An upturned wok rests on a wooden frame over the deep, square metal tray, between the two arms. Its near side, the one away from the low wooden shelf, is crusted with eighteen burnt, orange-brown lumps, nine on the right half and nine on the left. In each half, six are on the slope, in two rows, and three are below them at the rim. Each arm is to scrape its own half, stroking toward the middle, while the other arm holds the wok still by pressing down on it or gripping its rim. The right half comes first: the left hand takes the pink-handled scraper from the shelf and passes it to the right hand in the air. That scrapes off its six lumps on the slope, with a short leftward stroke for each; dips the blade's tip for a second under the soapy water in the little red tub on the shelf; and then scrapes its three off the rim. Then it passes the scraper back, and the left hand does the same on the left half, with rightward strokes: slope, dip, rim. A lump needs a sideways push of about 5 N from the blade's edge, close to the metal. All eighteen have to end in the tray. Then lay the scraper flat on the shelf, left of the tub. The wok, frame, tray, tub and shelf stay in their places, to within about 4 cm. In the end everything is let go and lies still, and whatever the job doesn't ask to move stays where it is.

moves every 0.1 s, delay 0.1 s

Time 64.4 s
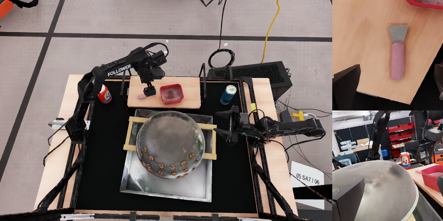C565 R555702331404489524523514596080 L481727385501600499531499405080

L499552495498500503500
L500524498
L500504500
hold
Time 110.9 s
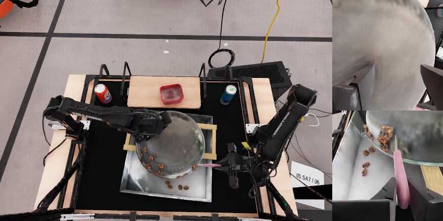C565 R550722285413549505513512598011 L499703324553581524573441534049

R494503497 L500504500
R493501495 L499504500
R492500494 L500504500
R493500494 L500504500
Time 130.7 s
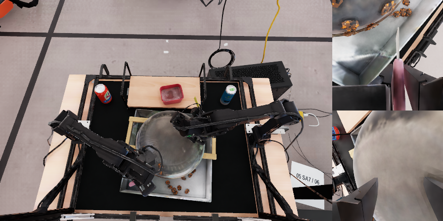C565 R516706324451582530573558463050 L482704270526594478559466427010

R500503500 L503524509498499502491
R501504500 L504523510
R501503500 L506521513499500502491
R500504500 L508518513498500502491
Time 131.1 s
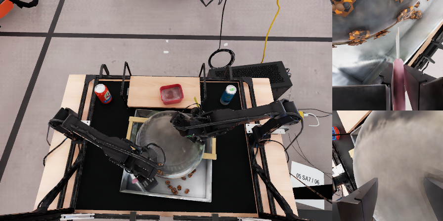C565 R516706324451582530573558463050 L484713274525594476561466428010

R500503500 L509510507
R500503500 L509504500
R501503500 L511501498
R500504500 L510501498
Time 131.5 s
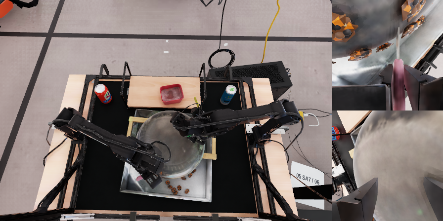C565 R516706324451582530573558463050 L488716275523594474561465429010

R500504500 L510501498
R501503499 L512501498
R500503500 L501490496494499501491
R500503500 L490478493488499502491
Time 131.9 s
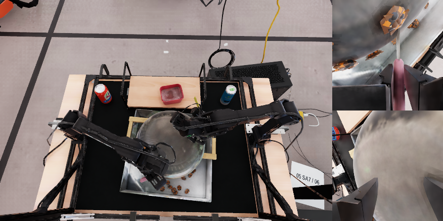C565 R516706324451582530573558463050 L491716274523594473561465429010

R501503500 L485475504484499503491
R500503500 L484478516483499503491
R500504499 L493492525483499503491
R500503499 L501504527483499503491
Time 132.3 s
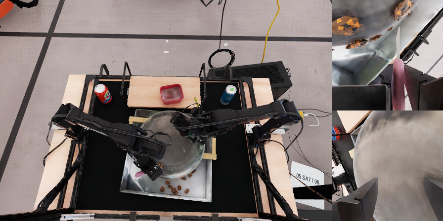C565 R516706324451582530573558463050 L487708278520587455565454439010

R501503500 L506506514490500502491
R500503500 L509503502
R501504500 L510501496
R501504500 L509501497
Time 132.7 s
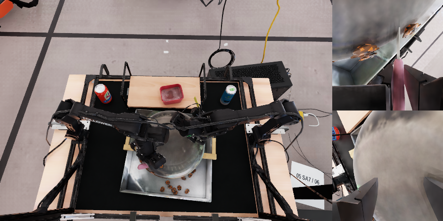C565 R516706324451582530573558463050 L490709283518581444565448445010

R500504500 L510501497
R500503499 L511502496
R500504500 L499497495504505497491
R500504499 L484495494508509495491
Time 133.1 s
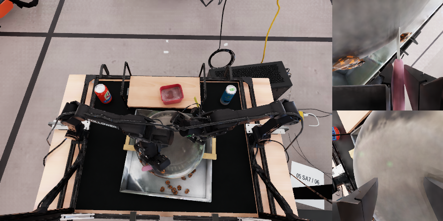C565 R516706324451582530573558463050 L493709281518582445565448444010

R501504500 L474497497509510494491
R501504500 L471503501508509495491
R500503500 L472508506507508495491
R500504499 L473511507507509495491
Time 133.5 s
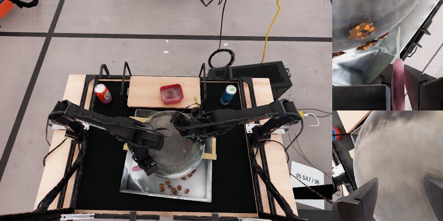C565 R516706324451582530573558463050 L483708281518586452553451431010

R500504499 L476513509507509495491
R501503500 L477516511508509495491
R501503500 L486519514509510494491
R500504500 L495520516510511493491
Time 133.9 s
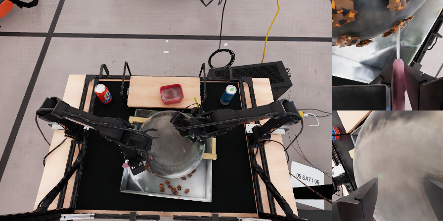C565 R516706324451582530573558463050 L473714285519589459538455419010

R500504499 L503513508506507496491
R500503500 L507504499502502498491
R501504500 L509499494
R501503500 L509499494
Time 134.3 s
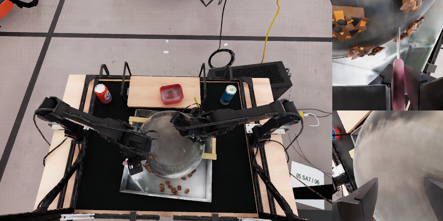C565 R516706324451582530573558463050 L474717286520590462530457415010

R500504500 L510498495
R500504500 L509500494
R500503500 L503495493
R501503500 L498491493
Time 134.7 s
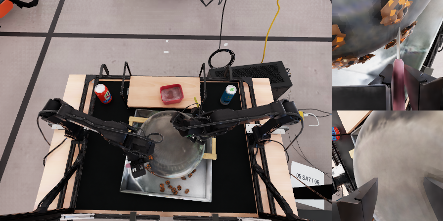C565 R516706324451582530573558463050 L477717283520591462531458415010

R501504500 L494485492
R500504500 L494482491
R500504500 L497488495
R500502500 L498497499
